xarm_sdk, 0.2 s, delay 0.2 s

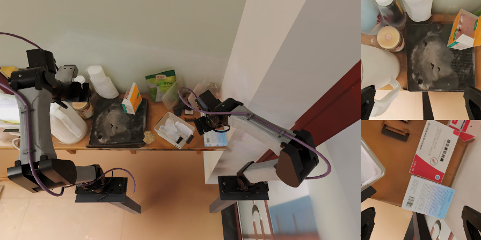R 237 -167 153, 36 0 -93, 34 -93 13, 90. L 273 356 316, 47 1 -88, 2 -100 0, 90. Camera -184 -23 922, 50 -1 -87, -1 -100 1
right.set_servo_cartesian([237.0, -167.0, 152.7, 171.9, -19.3, 23.0])
right.set_gripper_position(850)
left.set_servo_cartesian([273.5, 356.2, 315.7, -179.7, -27.9, 0.8])
left.set_gripper_position(850)

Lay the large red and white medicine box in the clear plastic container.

right.set_servo_cartesian([282.0, -182.1, 142.9, 174.4, -28.9, 2.1])
